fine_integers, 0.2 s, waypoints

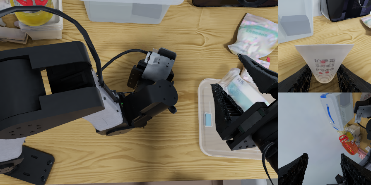R 199 -119 339, 73 61 -30, -54 25 -80, 57. L 334 -26 37, 93 -7 -36, -8 -100 1, 42. Camera -2 -1 707, 34 0 -94, 30 -95 11
19853,-11859,33936,-14097,12489,-2054,5748,33395,-2562,3651,25509,-893,17419,4188

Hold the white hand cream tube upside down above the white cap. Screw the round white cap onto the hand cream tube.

19847,-11840,33918,-14115,12475,-2059,5826,33394,-2558,3646,25513,-895,17418,243
